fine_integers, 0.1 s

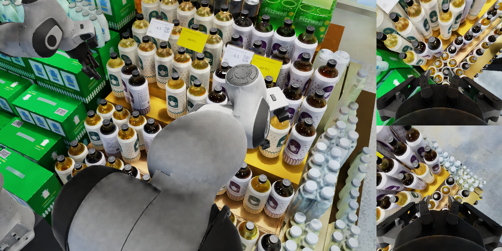R 519 -338 283, 34 -18 -92, -73 -67 -14, 52. L 526 288 296, 31 -13 -94, -71 -69 -14, 52. Camera -91 -405 996, 58 30 -76, 46 -89 1
51871,-33835,28255,27815,-12697,6163,5207,52571,28828,29605,-28335,12440,-5348,5200

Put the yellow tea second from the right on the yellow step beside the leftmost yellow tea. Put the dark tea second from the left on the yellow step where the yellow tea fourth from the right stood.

55416,-34553,27738,28322,-10800,7361,5200,56114,28658,28989,-29051,10449,-6152,5200
